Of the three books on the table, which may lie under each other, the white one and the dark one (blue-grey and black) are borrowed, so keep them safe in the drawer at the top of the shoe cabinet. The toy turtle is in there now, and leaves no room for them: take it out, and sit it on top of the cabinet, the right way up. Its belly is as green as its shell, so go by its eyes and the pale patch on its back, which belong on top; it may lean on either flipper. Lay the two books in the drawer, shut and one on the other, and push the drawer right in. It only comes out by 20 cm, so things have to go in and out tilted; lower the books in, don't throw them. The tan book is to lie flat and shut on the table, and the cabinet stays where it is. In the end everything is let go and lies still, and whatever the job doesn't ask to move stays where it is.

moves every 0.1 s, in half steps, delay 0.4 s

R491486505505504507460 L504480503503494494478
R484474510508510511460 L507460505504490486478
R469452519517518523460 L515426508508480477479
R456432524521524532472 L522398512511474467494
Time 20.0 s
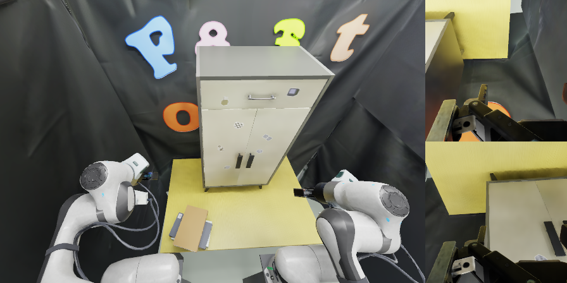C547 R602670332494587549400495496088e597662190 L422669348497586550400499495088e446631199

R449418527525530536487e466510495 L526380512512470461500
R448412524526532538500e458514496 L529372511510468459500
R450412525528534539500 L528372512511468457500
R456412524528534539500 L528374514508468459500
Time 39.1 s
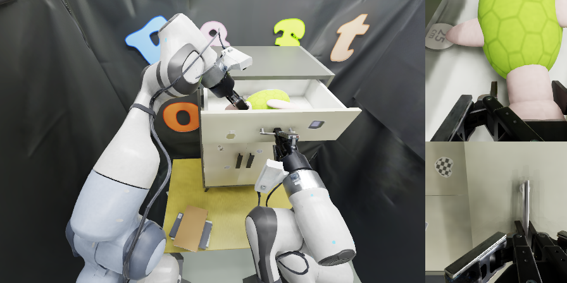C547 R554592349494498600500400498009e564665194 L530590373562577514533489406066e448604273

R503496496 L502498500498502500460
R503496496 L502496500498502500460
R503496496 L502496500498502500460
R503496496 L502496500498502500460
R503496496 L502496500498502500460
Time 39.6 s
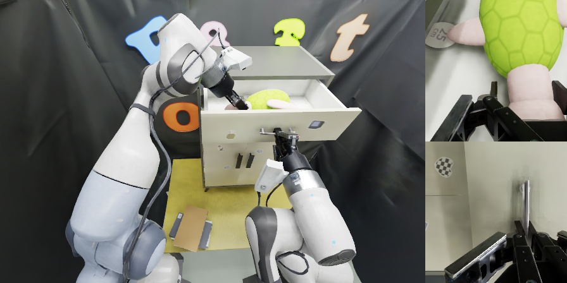C547 R554592349494498600500400498009e564665194 L530590373562577514533490406066e448604273

R503496496 L502496500498502500460
R503496496 L502494500498502500460
R503496496 L502494500498502500460
R503496496 L495474495493502493490
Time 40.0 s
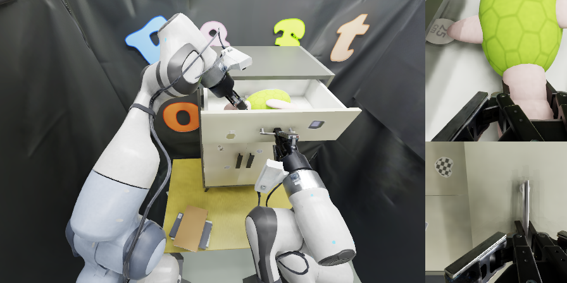C547 R554592349494498600500400498009e564665194 L530590373563577514533490406041e448604273

R503496496 L488452488486504488490
R503496496 L482424475477506478490
R503496496 L477402466470508469490
R503496496 L474392460469508467490
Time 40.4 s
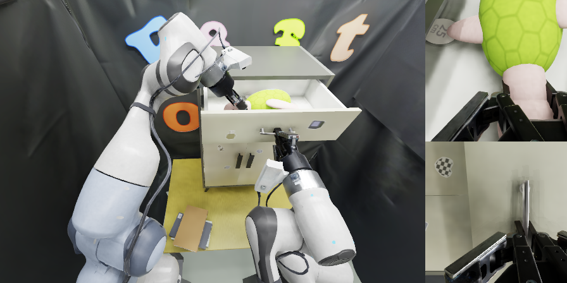C547 R554592349494498600500400498009e564665194 L530590373563577512532489406041e448605275

R503496496 L473390455471510467490
R503496496 L476394446474510470490
R503496496 L480398436478508470490
R503496496 L480398436488504474490
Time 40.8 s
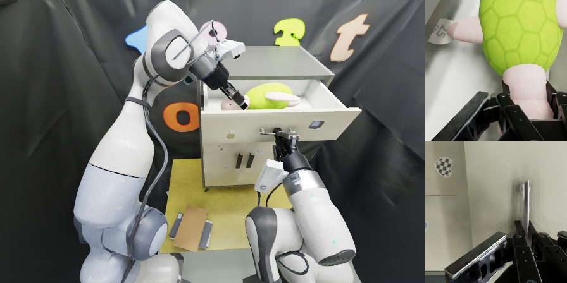C547 R554592349494498600500400498009e564665194 L527581370568573503528478407041e447606281

R503496496 L478398436497498477490
R503496496 L476406456507490481490
R503496496 L478418474512484486490
R503496496 L488444486510486489490
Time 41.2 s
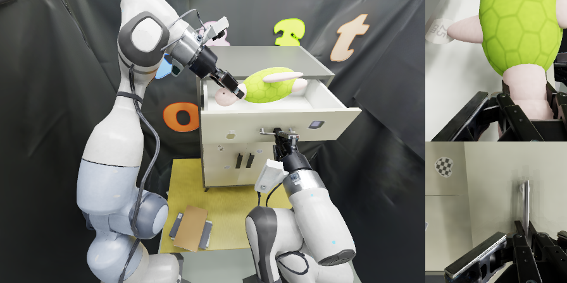C547 R554592349494498600500400498009e564665194 L521566362578562492519463409041e444609290

R503496496 L499462492504490490490
R503496496 L509476493499494492490
R503496496 L511482496497496491490
R503496496 L510482498497496491490
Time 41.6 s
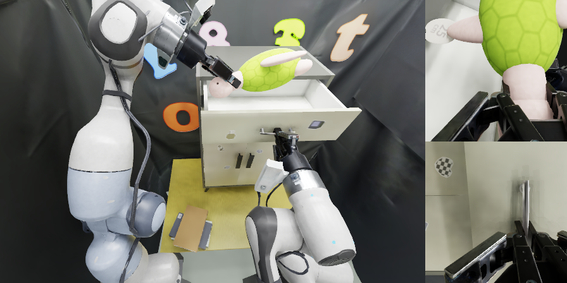C547 R554592349494498600500400498009e564665194 L517556358581558497520467408041e443608289

R503496496 L510482498497496491490
R503496496 L511488496497496493490
R503496496 L509494495
R503496496 L507502497
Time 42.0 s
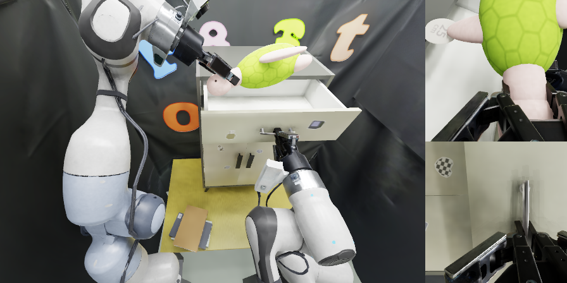C547 R554592349494498600500400498009e564665194 L516554357582558500522469407041e443608288

R503496496 L505504497
R503496496 L504506499
R503496496 L502504500
R503496496
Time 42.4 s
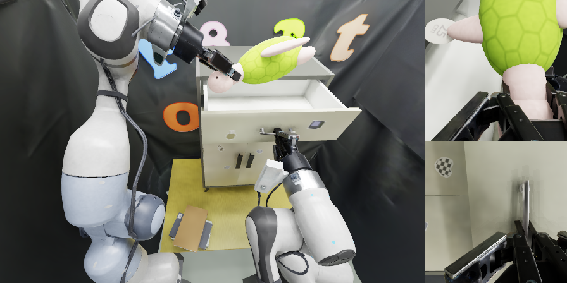C547 R554592349494498600500400498009e564665194 L517552357584555501522468408041e443608287

R503496496
R503496496
R503496496
R503496496
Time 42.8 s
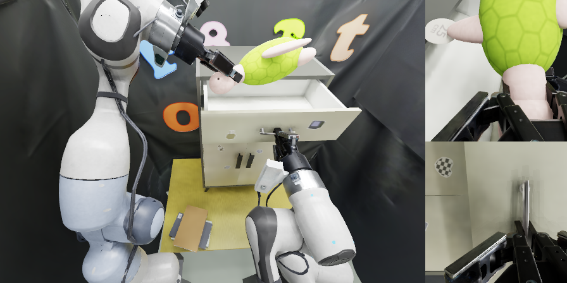C547 R554592349494498600500400498009e564665194 L518552357583555501523467408041e443607285

R503496496 L493498519506494501490
R503496496 L488498539512488502490
R503496496 L482500566519478505490
R503496496 L474506587525470510490
R503496496 L479512572522472512490
R503496496 L479514570522472514490e507490467
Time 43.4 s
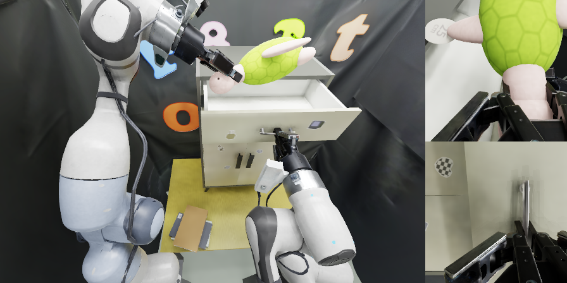C547 R554592349494498600500400498009e564665194 L517551358584554503524468409041e443607285

R503496496 L479514574524470514490
R503496496 L476514575524468514490
R503496496 L479514570524470514490
R503496496 L478516576524468516490
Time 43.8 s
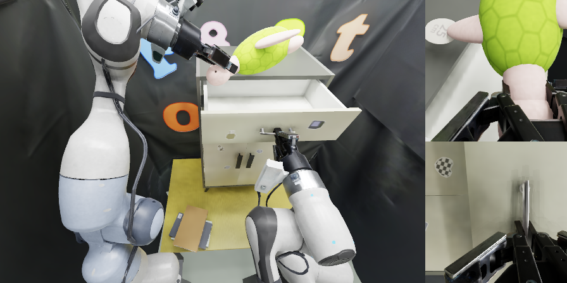C547 R554592349494498600500400498009e564665194 L515550368583553517534475409041e443606284

R503496496 L475516583526464516490
R503496496 L476514587528464516490
R503496496 L479512586528464516490
R503496496 L480512580526466516490
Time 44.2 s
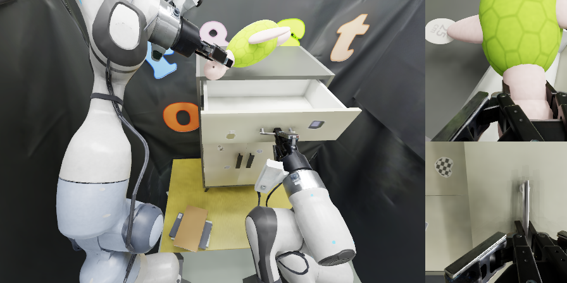C547 R554592349494498600500400498009e564665194 L512550379578552534548485413041e444605280

R503496496 L480510574524468514490
R503496496 L484512564520472515490
R503496496 L487514557514476516490
R503496496 L495512536508482513490
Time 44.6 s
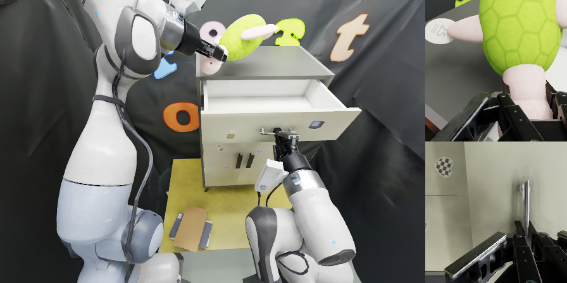C547 R554592349494498600500400498009e564665194 L507551393568549554563498422041e445605276

R503496496 L500512528500488510490
R503496496 L502514529496490510490
R503496496 L501514531495490509490
R503496496 L504510527495494507490
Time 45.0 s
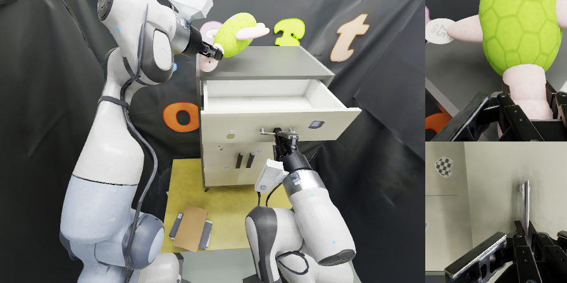C547 R554592349494498600500400498009e564665194 L504553403558547566572508431041e446604274

R503496496 L506504525495496507490
R503496496 L505500523495496507490
R503496496 L503500523493496507490
R503496496 L503498523493496505490
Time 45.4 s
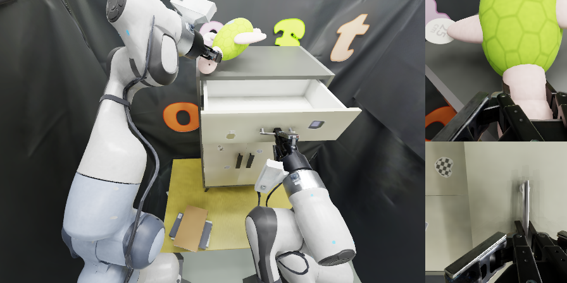C547 R554592349494498600500400498009e564665194 L504556406553550568575510434041e446605275

R503496496 L502500525493496505490
R503496496 L501496522495498503490
R503496496 L501496518
R503496496 L500494516
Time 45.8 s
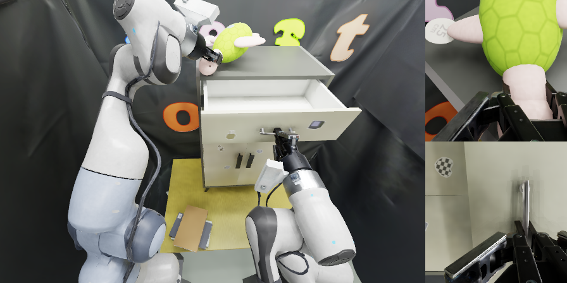C547 R554592349494498600500400498009e564665194 L504559408550554567575511435041e446605279

R503496496 L500494512
R503496496 L500494510
R503496496 L501494508
R503496496 L501490508
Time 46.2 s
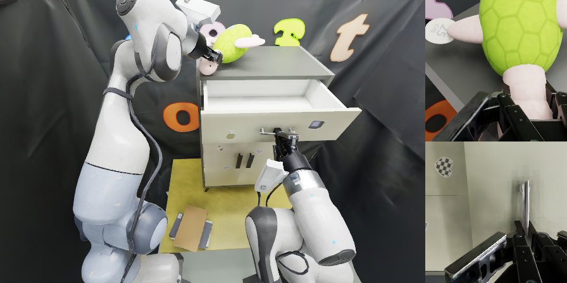C547 R554592349494498600500400498009e564665194 L504559410550555567575510435041e446606283

R503496496 L499486506
R503496496 L495486503
R503496496 L494486499
R503496496 L494488497
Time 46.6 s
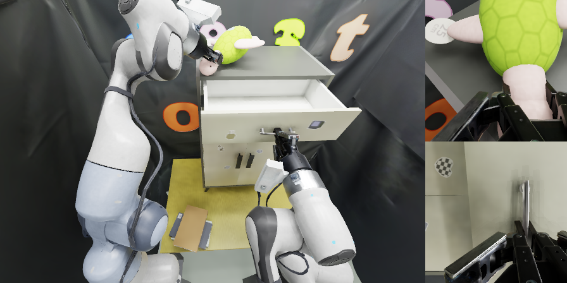C547 R554592349494498600500400498009e564665194 L504560410549557566576510435041e446607285

R503496496 L495488495
R503496496 L497490493
R503496496 L497492493
R503496496 L499494494
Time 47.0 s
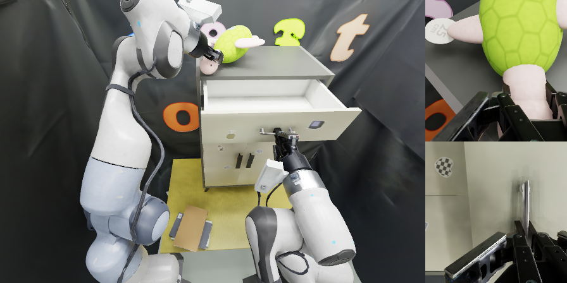C547 R554592349494498600500400498009e564665194 L505560412549557566576509435041e446608288

R503496496 L499498494
R503496496 L501498494
R503496496 L501500496
R503496496 L501500496
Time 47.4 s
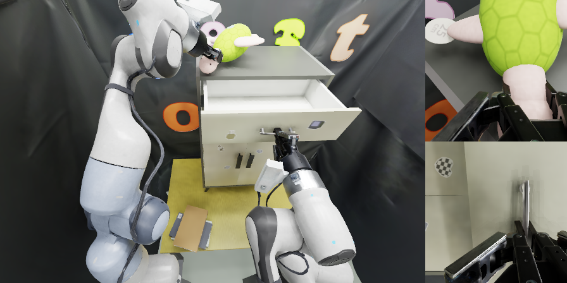C547 R554592349494498600500400498009e564665194 L504559412549556566576510436041e446608288

R503496496
R503496496
R503496496
R503496496 L498504500
R503496496 L498504500
R503496496 L498504500
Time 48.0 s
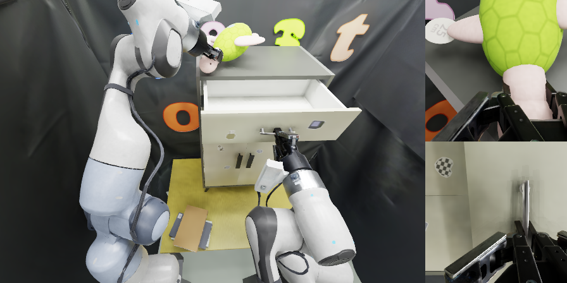C547 R554592349494498600500400498009e564665194 L504558411549556567576510435040e446608288

R503496496 L498504500
R503496496
R503496496
R503496496 L496498501
R503496496 L496498501
R503496496 L498498502
